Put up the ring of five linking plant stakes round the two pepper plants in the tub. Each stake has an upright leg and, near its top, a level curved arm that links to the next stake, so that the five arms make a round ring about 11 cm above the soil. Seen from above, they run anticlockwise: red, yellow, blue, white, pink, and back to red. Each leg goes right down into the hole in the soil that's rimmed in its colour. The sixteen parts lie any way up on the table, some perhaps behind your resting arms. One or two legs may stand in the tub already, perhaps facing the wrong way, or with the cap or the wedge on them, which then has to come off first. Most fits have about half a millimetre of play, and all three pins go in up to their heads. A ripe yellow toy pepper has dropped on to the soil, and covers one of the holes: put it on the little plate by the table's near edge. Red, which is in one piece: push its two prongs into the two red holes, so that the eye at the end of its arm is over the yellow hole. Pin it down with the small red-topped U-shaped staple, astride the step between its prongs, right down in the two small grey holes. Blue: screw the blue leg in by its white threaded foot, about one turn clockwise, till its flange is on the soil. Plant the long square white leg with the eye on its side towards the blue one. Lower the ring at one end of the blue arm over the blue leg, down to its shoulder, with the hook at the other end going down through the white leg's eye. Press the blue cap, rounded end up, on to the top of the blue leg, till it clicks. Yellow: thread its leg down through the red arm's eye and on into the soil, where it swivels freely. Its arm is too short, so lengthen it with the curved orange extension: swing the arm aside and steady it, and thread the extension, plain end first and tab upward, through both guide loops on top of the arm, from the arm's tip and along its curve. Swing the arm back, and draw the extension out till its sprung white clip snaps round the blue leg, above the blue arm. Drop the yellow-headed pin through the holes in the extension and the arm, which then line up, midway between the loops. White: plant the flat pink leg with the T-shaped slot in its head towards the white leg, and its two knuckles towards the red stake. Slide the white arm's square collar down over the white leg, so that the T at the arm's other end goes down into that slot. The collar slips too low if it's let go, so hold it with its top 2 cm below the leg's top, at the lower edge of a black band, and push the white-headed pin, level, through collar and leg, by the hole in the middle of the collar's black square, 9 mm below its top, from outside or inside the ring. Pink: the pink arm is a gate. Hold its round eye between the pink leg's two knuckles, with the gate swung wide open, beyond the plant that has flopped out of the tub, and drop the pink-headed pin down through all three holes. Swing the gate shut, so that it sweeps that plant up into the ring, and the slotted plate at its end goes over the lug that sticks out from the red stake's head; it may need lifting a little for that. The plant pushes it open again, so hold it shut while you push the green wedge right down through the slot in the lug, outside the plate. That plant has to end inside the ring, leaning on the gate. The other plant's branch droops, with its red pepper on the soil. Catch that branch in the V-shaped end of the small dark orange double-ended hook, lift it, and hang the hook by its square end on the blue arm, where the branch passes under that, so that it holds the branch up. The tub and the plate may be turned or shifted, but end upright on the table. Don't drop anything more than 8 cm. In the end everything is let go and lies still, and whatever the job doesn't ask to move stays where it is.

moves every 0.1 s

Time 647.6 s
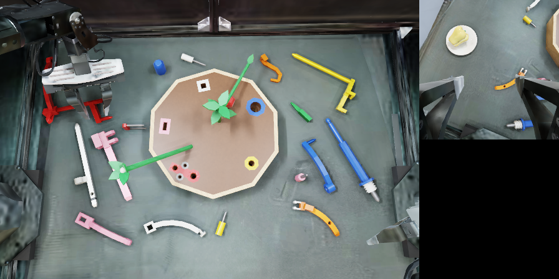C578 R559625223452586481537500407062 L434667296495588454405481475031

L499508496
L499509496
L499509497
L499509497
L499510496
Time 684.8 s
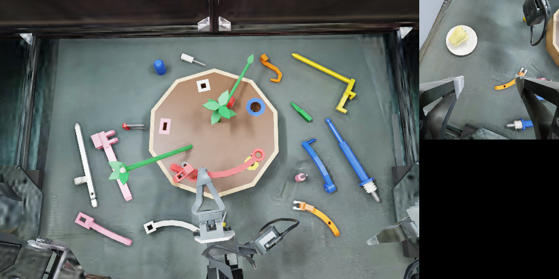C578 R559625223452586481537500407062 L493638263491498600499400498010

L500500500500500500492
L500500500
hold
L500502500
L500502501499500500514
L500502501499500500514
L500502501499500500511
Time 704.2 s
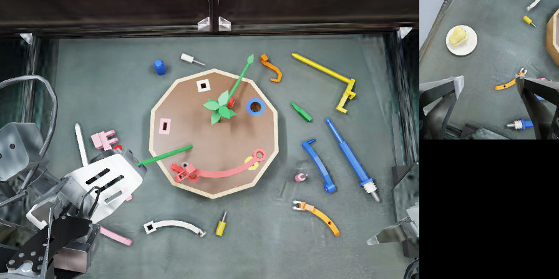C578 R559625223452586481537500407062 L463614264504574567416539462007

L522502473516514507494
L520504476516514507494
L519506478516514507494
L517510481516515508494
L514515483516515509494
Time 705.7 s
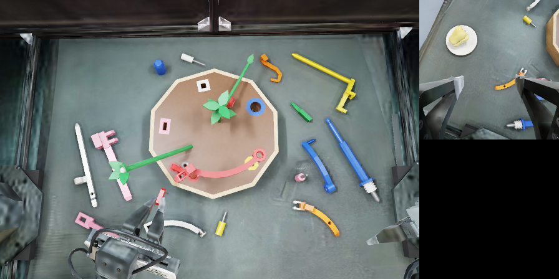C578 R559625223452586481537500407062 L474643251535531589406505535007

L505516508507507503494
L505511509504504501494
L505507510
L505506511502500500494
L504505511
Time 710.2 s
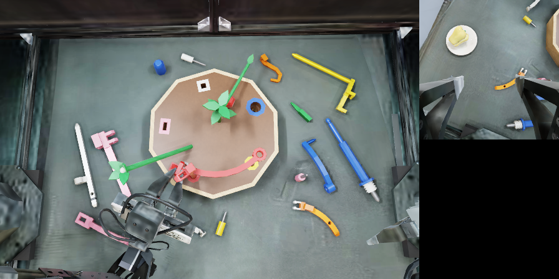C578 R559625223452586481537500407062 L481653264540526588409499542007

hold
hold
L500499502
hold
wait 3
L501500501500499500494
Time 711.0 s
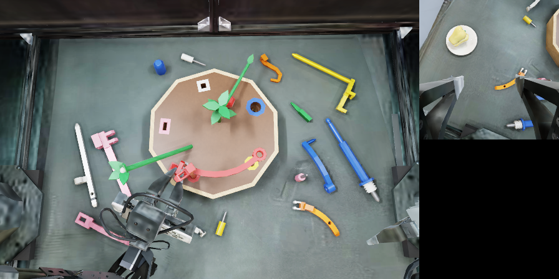C578 R559625223452586481537500407062 L481652265540527588409499541007

L500502501
L500503501
L499503500
L500502501
L500503501
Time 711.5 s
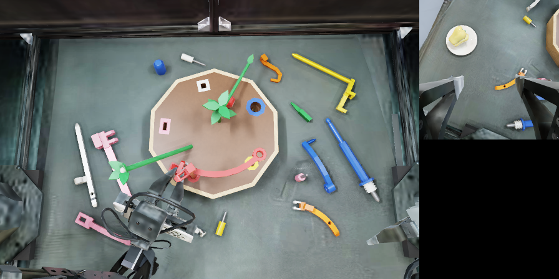C578 R559625223452586481537500407062 L481653265539527588409498541007

L500503501
L500503500
L500503500
L500504500
L500505500
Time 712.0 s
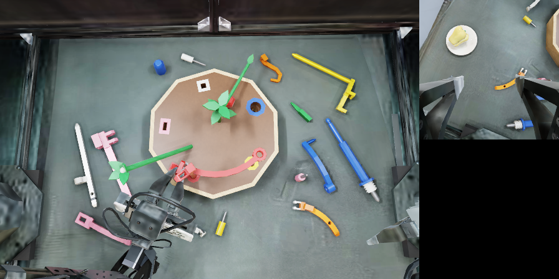C578 R559625223452586481537500407062 L481655265539527588409498541007

L500507499
L500507500
L500508500
L500507500
L499508500
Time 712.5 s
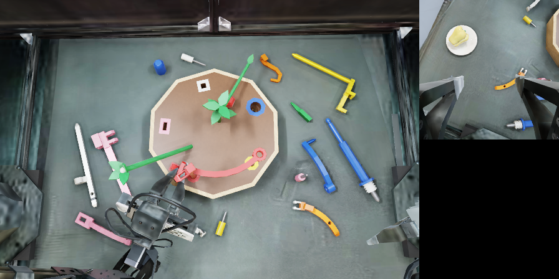C578 R559625223452586481537500407062 L481658265539527588409498541007

L499508500
L499507500
L499508500
L499508500
L499508500
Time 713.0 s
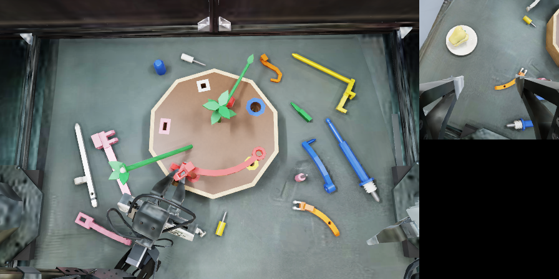C578 R559625223452586481537500407062 L481660265539526588409498541007

L500500500
L500500500
hold
hold
L499501501500500500514
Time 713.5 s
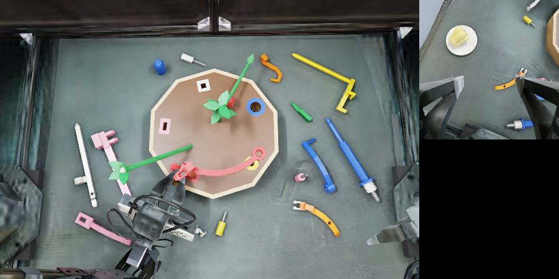C578 R559625223452586481537500407062 L482660265539526588409498541008

L499501500500500500510
L499501500500500500507
L498501501
hold
hold
L498501501
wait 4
L496498493
L492496486
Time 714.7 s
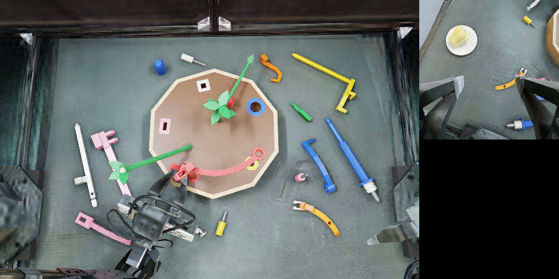C578 R559625223452586481537500407062 L481660264538526589408498540016

L490493478
L491490473
L491477480499502496500
L491465489497503493500
L480459496491501495500
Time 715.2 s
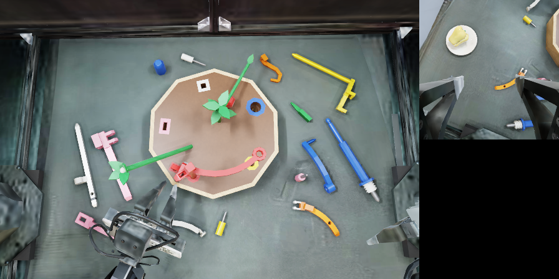C578 R559625223452586481537500407062 L476653258539527588408503540016

L468459498486499499500
L463467497483499502500
L461476497482500503500
L471485497486500502500
L470489497485501502500
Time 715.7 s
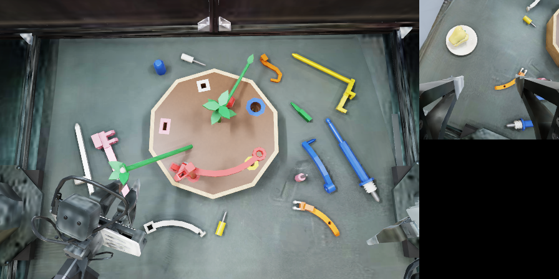C578 R559625223452586481537500407062 L460642259535548580407510535016

L467491497483502502500
L474492497486503501500
L474494498485502500514
L470495499482502501514
L468496502479500500509
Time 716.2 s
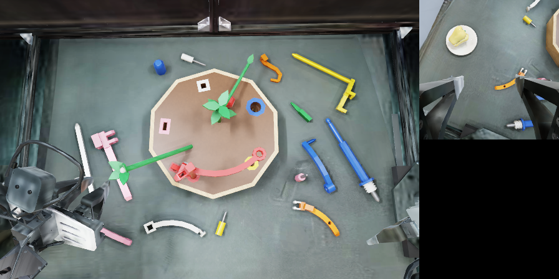C578 R559625223452586481537500407062 L447639258537568564407519533029

L469498503478499499500
L472503504478497499500
L474506504479496499500
L478511506480493500500
L480514507481491501500
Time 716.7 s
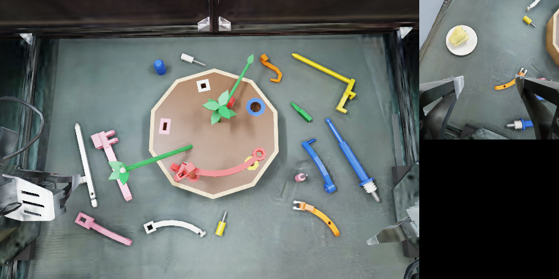C578 R559625223452586481537500407062 L434641261534584541406530517030

L485518509482489503500
L490521510483488504500
L494524510483487506500
L495526510483487507500
L497528509483487506500
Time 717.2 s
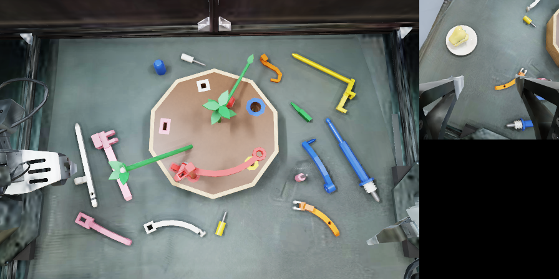C578 R559625223452586481537500407062 L429650265522595523404525491030

L497530509482487506500
L498529507485489507500
L499525506488492507500
L501521503491495507500
L502516503493497505500
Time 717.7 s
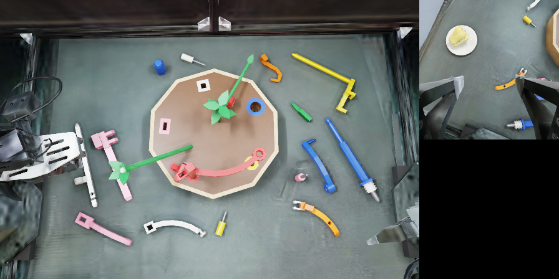C578 R559625223452586481537500407062 L426661267510599506405511472030

L504512503495499504500
L505508503497500504500
L505508503498501504500
L505507503498501504500
L505507503498501504500
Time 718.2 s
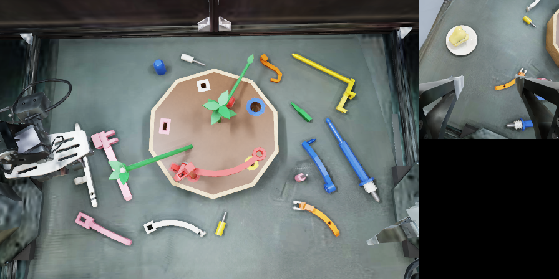C578 R559625223452586481537500407062 L426665267503600501405503470030

L505507504498500504500
L505505503499501503500
L505502503
L506500503
L505500503
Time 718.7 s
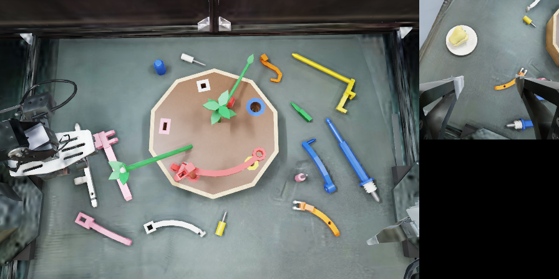C578 R559625223452586481537500407062 L426667268500600499405499470030

L505500502
L504500502
L505499502
L505499502
L505499502
L505499502
L504500502
L505499502
L504500502
L505499502
L505499502
L505499502
L505499502
L505499502
L505499502
L505499502
L505499502
L504500502
L505500502
L504499502
L504499502
L504499501
L504502501
L503506501
L503508501
L502509500
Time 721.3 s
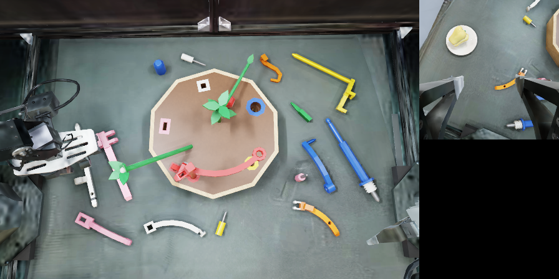C578 R559625223452586481537500407062 L427668268500600499405500470030

L500510500
L499510499
L499511499
L499510499
L499510499
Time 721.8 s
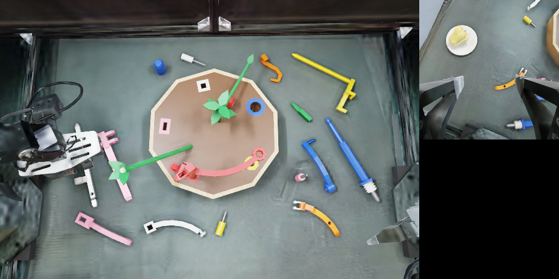C578 R559625223452586481537500407062 L427672268500600500405500470030

L499509499
L499508498
L499508499
L499508499
L499508499
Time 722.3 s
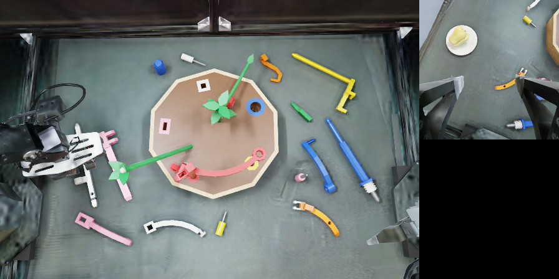C578 R559625223452586481537500407062 L427674269500600500404500470030

L499508498
L498508498
L499507499
L499506499
L499506499
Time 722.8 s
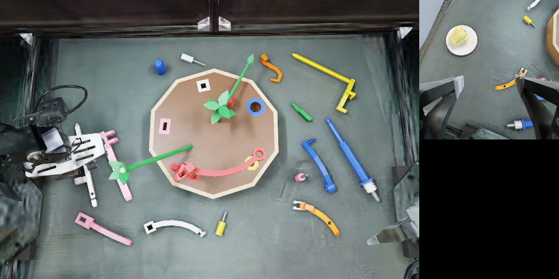C578 R559625223452586481537500407062 L427677269500600500404500470030

L499506499
L500500500500500500500
hold
L500500499
hold
L500500500500500500470
L499500500500500500470
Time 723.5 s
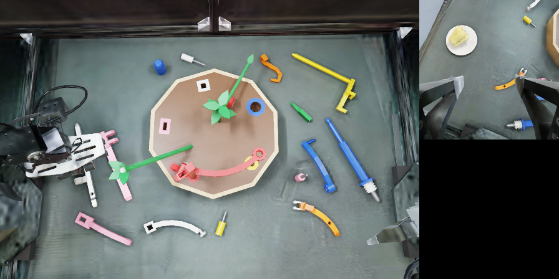C578 R559625223452586481537500407062 L427677269501600500405500470014

L500500500500500500483
L500500500500500500491
L500500500500501500491
L500500500500500500491
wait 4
L500491500
L500482500
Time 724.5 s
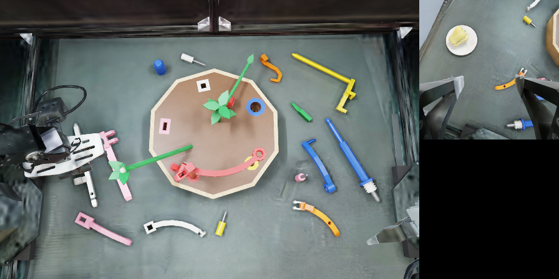C578 R559625223452586481537500407062 L427675268500600499405500470010

L501476500
L502474501
L503474501503502496491
L505473502506504491491
L505470501509507487491
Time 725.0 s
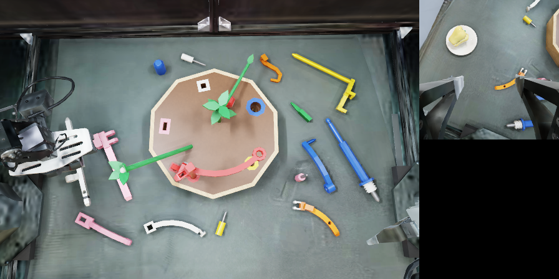C578 R559625223452586481537500407062 L427664269507600504404508471010

L503468499511509486491
L503467498512512486491
L505467497513513486491
L505468497513514487491
L507468496513515488491
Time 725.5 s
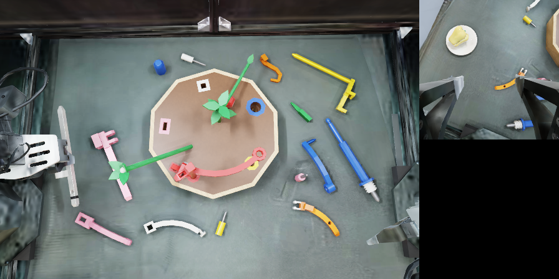C578 R559625223452586481537500407062 L429649269531593519406533490010

L507469496513516490491
L509469495513517491491
L511468495513518492491
L514466495514518493491
L515466494514519495491
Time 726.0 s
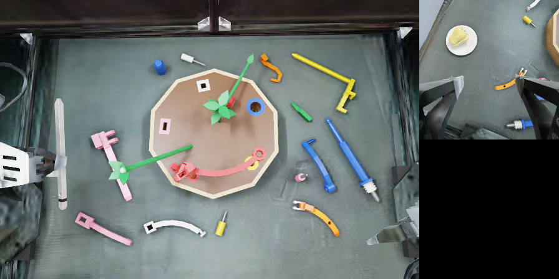C578 R559625223452586481537500407062 L432637267547584527412543520010

L517467493514520496491
L518468493514520498491
L519470492514520499491
L520472491514521501491
L521474490513520502491
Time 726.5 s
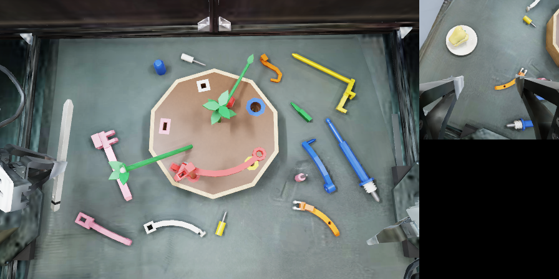C578 R559625223452586481537500407062 L438625264556578528423537552010

L522477490513520503491
L523478489513520503491
L524481489514519503491
L525481488514519504491
L526483486514520505491
